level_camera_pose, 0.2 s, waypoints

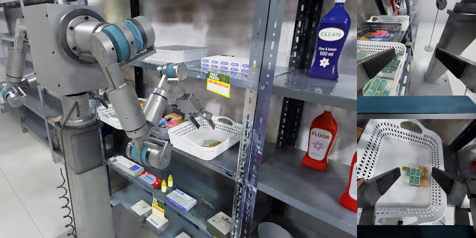R 132 446 1035, 52 77 36, 77 -24 -59, 75. L -415 439 1229, 69 45 -56, -63 0 -78, 93. Camera 551, 0 37 93, 100 -1 0
R533611509552577536577476441075 L396610557569545444437500422093

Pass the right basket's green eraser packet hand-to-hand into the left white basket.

R533614509554576535575474439080 L396610557569545443437500423093
